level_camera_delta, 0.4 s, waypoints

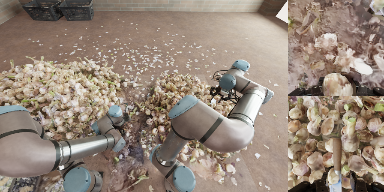R 533 727 554, 0 100 -1, -83 0 56, 45. L -164 948 400, 0 100 0, 46 0 -89, 54. Camera 964, 1 78 63, 100 -1 0

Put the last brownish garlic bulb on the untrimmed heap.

R500500500500500500499 L499483499500500500459
